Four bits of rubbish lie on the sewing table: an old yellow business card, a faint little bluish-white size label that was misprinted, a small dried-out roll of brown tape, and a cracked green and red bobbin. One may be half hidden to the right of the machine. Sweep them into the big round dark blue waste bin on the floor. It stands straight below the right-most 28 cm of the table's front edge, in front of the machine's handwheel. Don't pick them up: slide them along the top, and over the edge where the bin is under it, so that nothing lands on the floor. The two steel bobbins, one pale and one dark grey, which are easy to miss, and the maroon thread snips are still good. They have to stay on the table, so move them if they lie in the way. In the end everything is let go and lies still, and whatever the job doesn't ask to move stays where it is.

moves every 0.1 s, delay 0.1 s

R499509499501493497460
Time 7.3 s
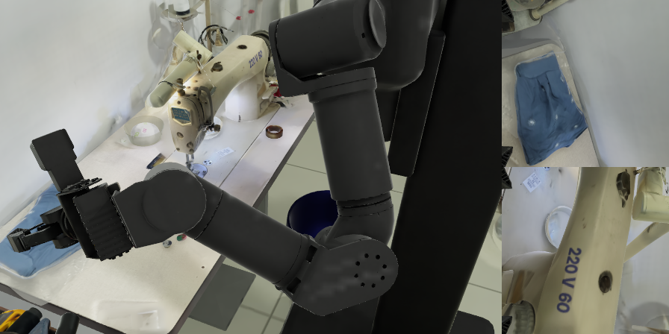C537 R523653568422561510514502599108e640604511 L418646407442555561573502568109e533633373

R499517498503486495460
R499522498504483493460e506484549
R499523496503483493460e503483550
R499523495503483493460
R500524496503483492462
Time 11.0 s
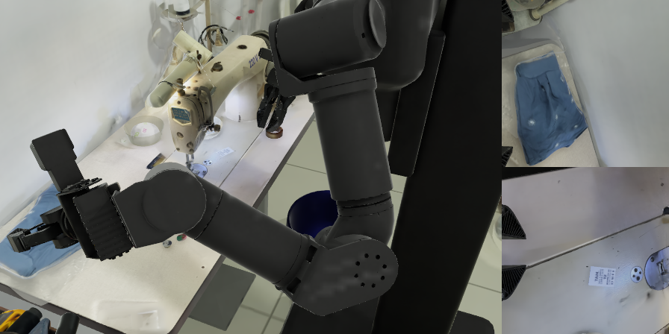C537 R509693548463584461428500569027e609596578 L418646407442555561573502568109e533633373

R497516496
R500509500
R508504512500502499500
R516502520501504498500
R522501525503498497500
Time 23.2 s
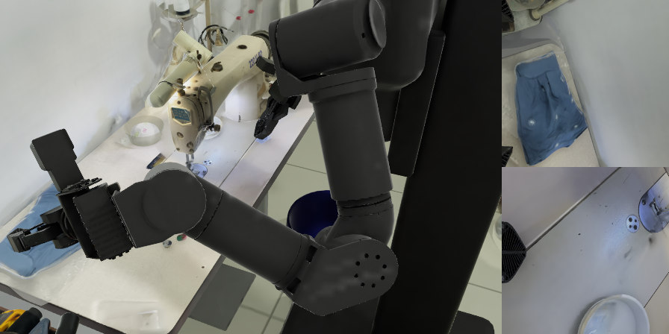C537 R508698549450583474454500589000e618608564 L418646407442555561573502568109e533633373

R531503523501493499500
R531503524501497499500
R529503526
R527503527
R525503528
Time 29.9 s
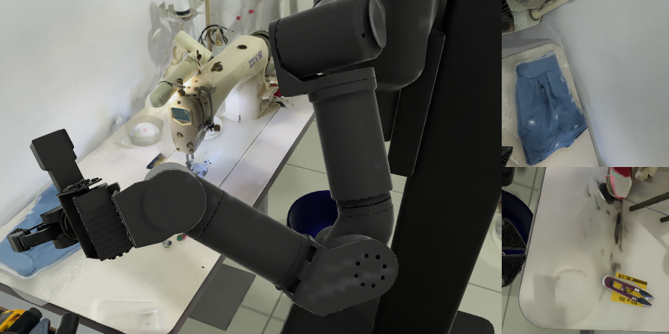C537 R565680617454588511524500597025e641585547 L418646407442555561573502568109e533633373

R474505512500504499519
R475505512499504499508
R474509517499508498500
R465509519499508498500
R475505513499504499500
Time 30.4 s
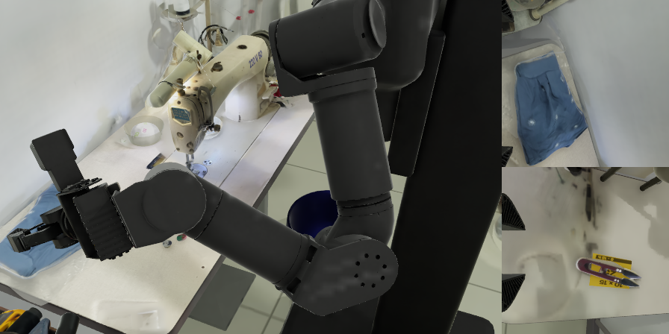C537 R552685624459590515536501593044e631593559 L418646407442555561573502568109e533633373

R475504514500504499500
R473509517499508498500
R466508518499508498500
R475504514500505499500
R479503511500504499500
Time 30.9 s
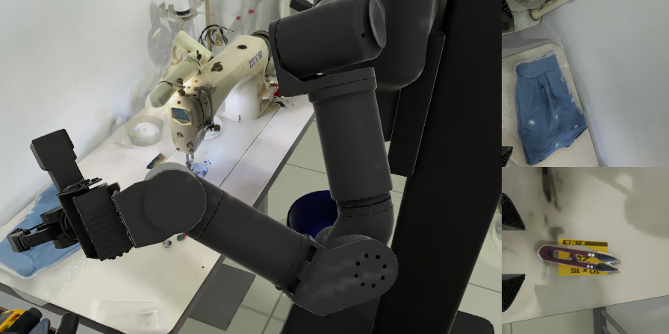C537 R540688632463591518546500589044e619599569 L418646407442555561573502568109e533633373

R483505510500504499500
R482503510500503499500
R486503508499503499500
R488502507500503499500
R491501506
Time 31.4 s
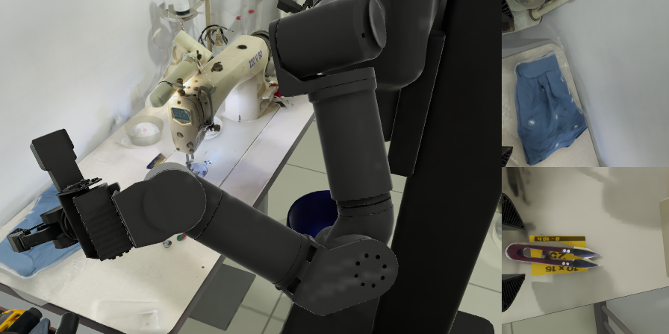C537 R534690635467592520551500586044e611601574 L418646407442555561573502568109e533633373

R492501504500501500500
R494501505
R495501504500502500500
R495501504
R494501503500501499500
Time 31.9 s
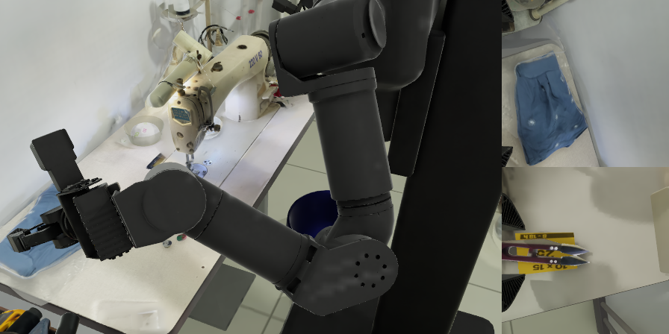C537 R531691637468592521554500584044e607602576 L418646407442555561573502568109e533633373

R496501503
R496499503
hold
hold
hold
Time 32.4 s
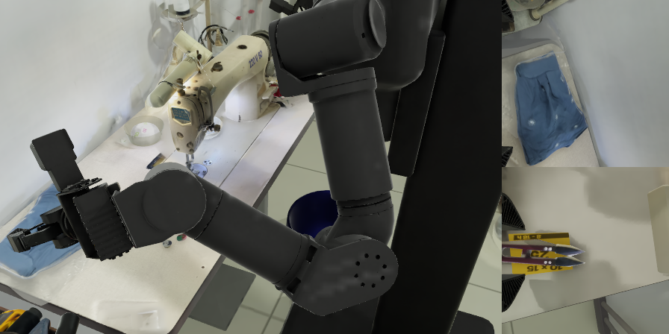C537 R530691638469593521554499584044e607604575 L418646407442555561573502568109e533633373

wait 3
R498503502503501507500
R495506503507501513500
R499512500508500514500
R499512499508500514500
R499511500508501513500
R500510499507501511500
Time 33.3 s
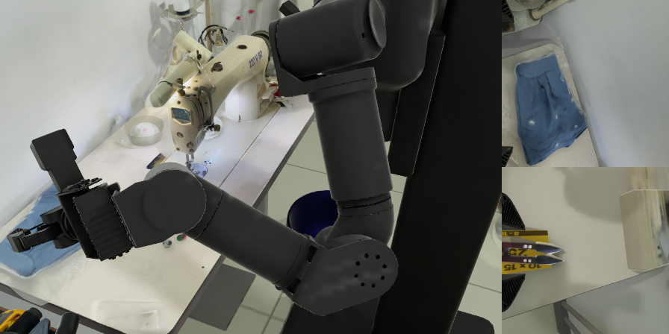C537 R526694641447577535554499584044e614610566 L418646407442555561573502568109e533633373

R500509498505500508500
R501509499502500504500
R500508500
R499506501
R498505500
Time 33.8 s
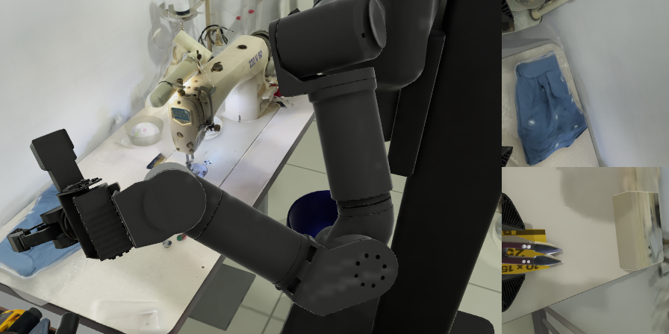C537 R525697641442571538554499584044e616614560 L418646407442555561573502568109e533633373

R499505500
R499503500
hold
hold
hold
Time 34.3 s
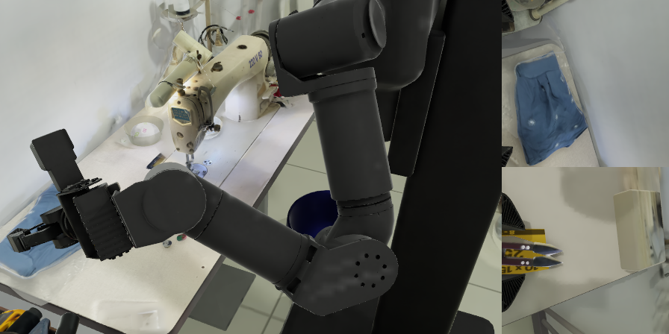C537 R525698642442571538554500584044e615615560 L418646407442555561573502568109e533633373

hold
R501501499499500500471
R501500499499500500471
R501500500500500500478
R500500500500500500488
R500500500500500500488
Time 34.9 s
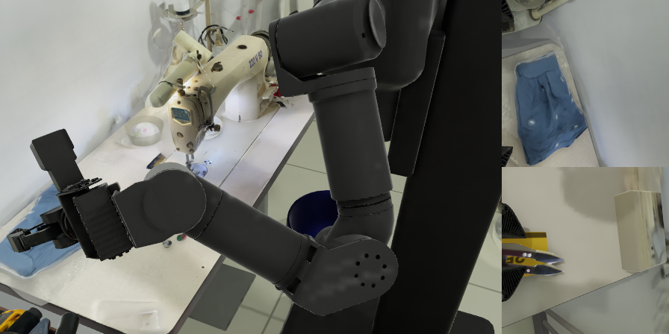C537 R525698641441572538554500584029e616615560 L418646407442555561573502568109e533633373

R500500500500500500488
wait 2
R500494500
R500488500
R494487492500496500490
R489490483501492500490
R486495476500489500490
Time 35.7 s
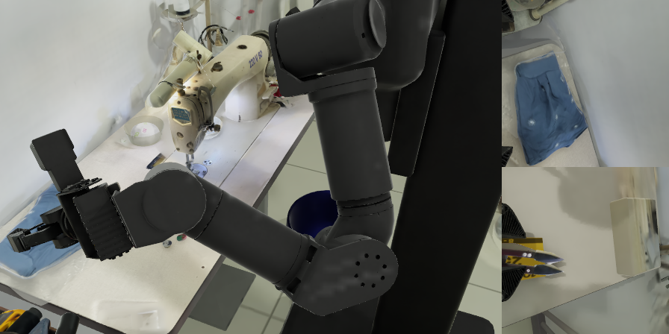C537 R524695639440572536552500586029e617613561 L418646407442555561573502568109e533633373

R486498475500488500490
R491500483500492499490
R493501485500493499490
R491501485500492500490
R491501485500493500490
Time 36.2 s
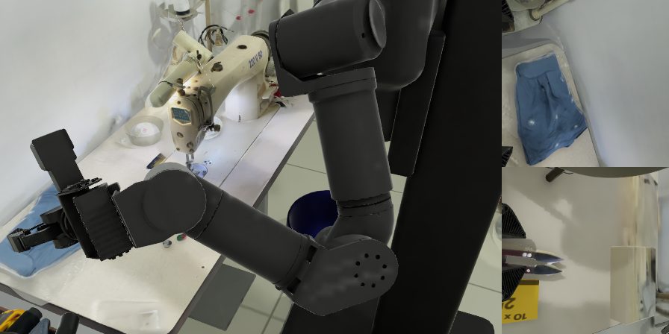C537 R518694629435572525536500593029e618611562 L418646407442555561573502568109e533633373

R494501488500495500490
R496500492500496500490
R498503496
R498505498
R499506499
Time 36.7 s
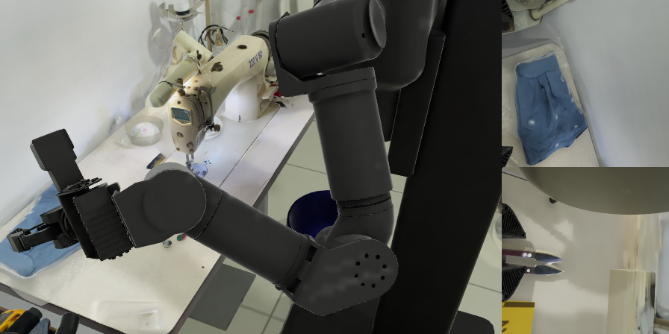C537 R516695625434572521531500595029e618610562 L418646407442555561573502568109e533633373

R499505500
R499505499
R499505499
R499505500
R499503500
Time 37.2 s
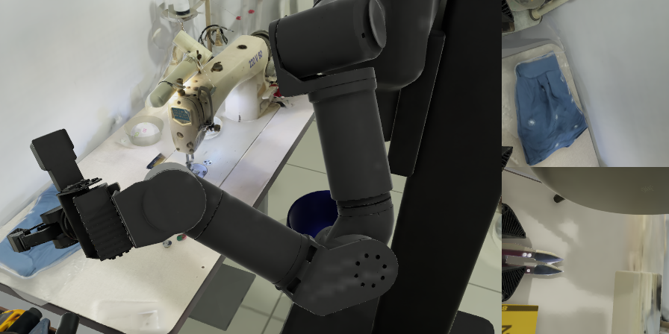C537 R516698625434572521531500595029e617611562 L418646407442555561573502568109e533633373

hold
hold
hold
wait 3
R500500500500500500514
R500500500500500500513
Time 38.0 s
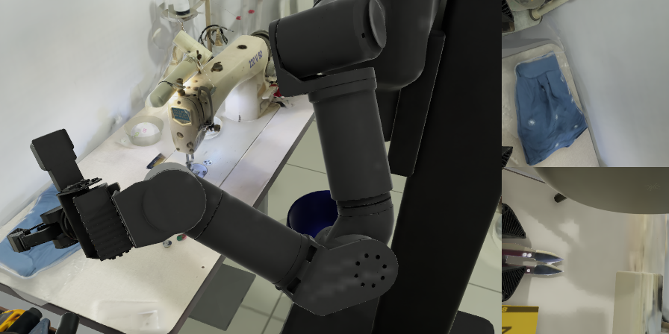C537 R516698625434572521531500595030e617612562 L418646407442555561573502568109e533633373

R500500500500500500510
hold
hold
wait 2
R501493500
R502486500
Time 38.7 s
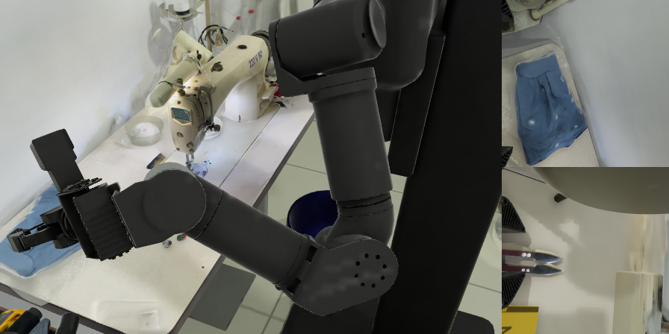C537 R516698625434572521531500595039e617611563 L418646407442555561573502568109e533633373

R505484509500503498500
R507487517499506495500
R507491524498508494500
R505493526498509494500
R504496525498508495500
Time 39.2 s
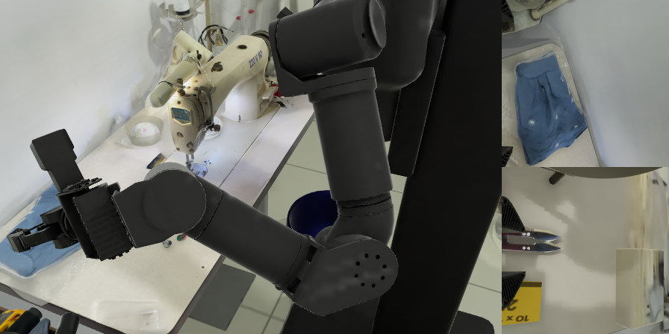C537 R519694631442577525540501592039e616609565 L418646407442555561573502568109e533633373

R500496515499504498500
R501497512499503498500
R503500510499504497500
R502498512499504497500
R501498509499503498500
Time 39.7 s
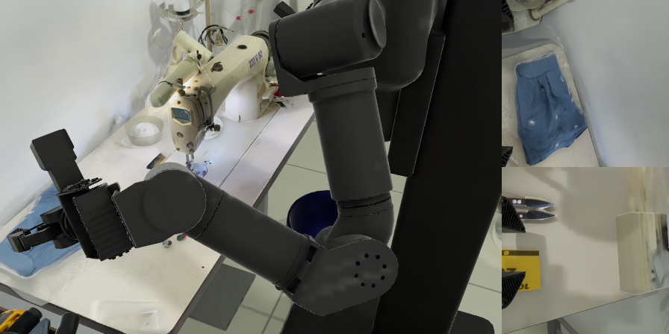C537 R521693639449581528548500588039e612609569 L418646407442555561573502568109e533633373

R501498509500503498500
R501499506
R501499505499502499500
R502499505
R501499506499502498500
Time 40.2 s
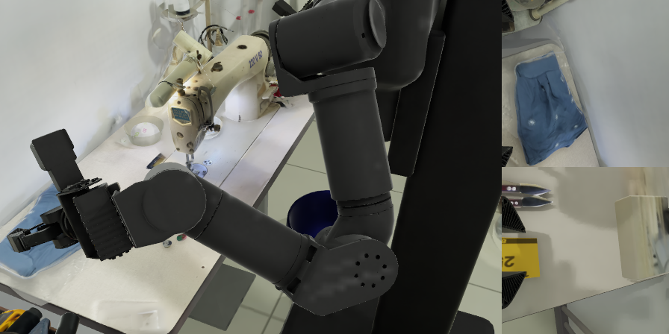C537 R522693642452583529552500586039e609608571 L418646407442555561573502568109e533633373

R501499505
R499498503
hold
hold
hold
R489503506500499500486
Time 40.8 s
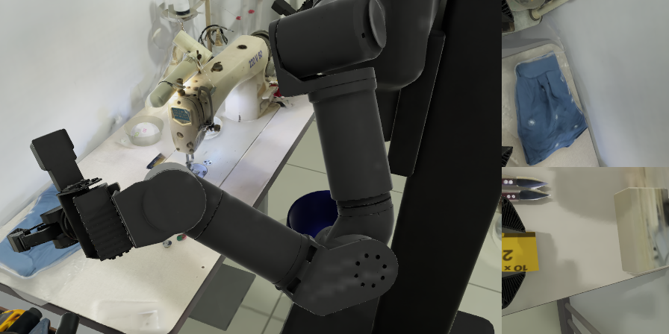C537 R523693643454584529553500585039e607608573 L418646407442555561573502568109e533633373

R481507510500498500486
R478505512501498500489
R482504510
R485503508
R488502507500499500500
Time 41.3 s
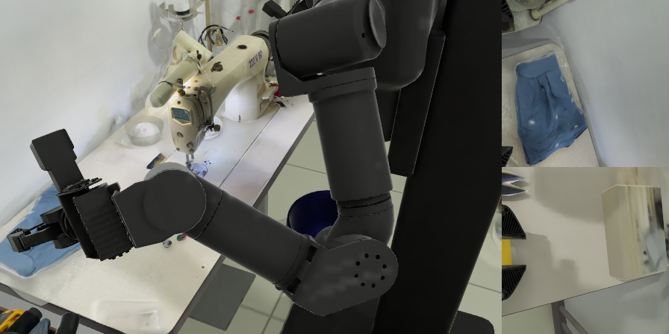C537 R515696647453584528551500586026e600609576 L418646407442555561573502568109e533633373

R491501505
R495502504
R498505501
R500506500
R500505499
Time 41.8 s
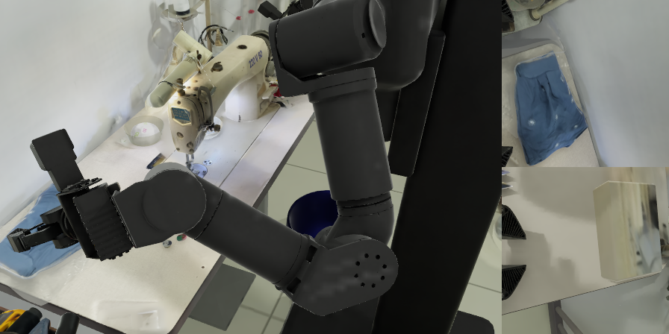C537 R512698649453584527550500586026e596610577 L418646407442555561573502568109e533633373

R500504500
R499504500
R500504499
R499504499
R500503500
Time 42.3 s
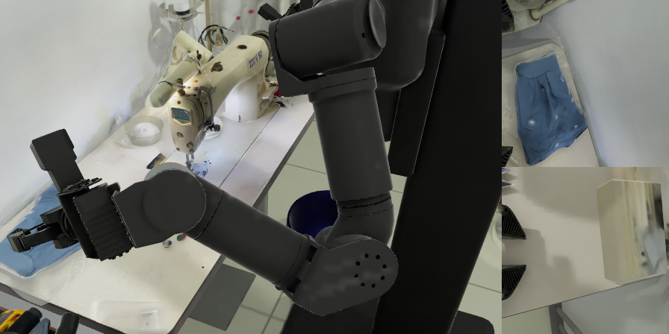C537 R512699649453584528550500586026e595611576 L418646407442555561573502568109e533633373

R501503499
R501503499
R501503499
R501503498
R501503498
R501502498
R501502498
R501502498
R501502498
R501502498
R501502498
R501502498
R506502496
R511501493
R517501489500503500500
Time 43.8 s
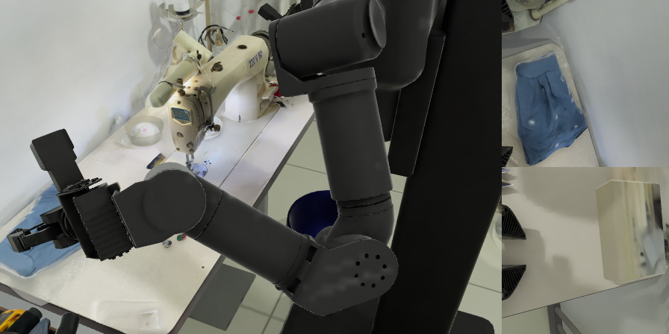C537 R513699648453584528550500586026e598611575 L418646407442555561573502568109e533633373

R520501488500505500500
R521502486499505500500
R522501486499505500500
R525501484500503500500
R527501482
